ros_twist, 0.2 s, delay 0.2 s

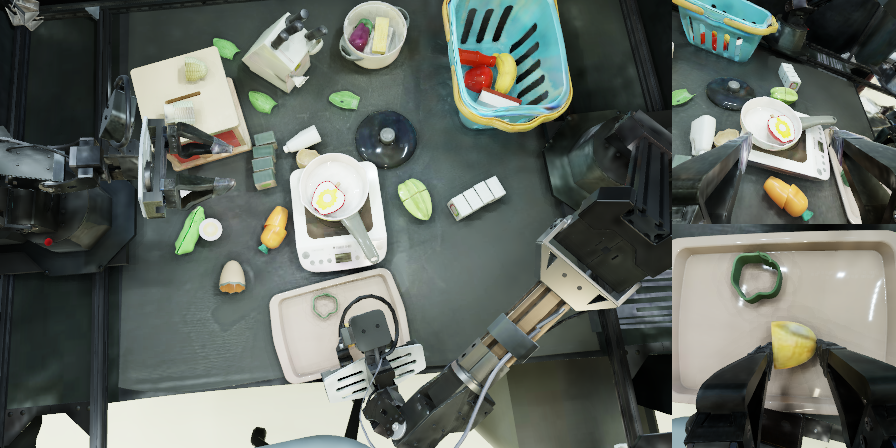R -252 1 26, 52 22 -82, 22 -97 -11, 32. L 5 163 187, 2 -98 -21, -92 -10 38, 60. Camera -219 24 783, 21 -1 -98, -9 -100 -1

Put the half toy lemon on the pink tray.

right_twist: {linear: {x: 0.000, y: 0.000, z: 0.004}, angular: {x: 0.02, y: -0.01, z: 0.02}}
right_gripper: {position: 0.046}
left_twist: {linear: {x: 0.000, y: 0.000, z: 0.000}, angular: {x: 0.00, y: 0.00, z: 0.00}}
left_gripper: {position: 0.060}
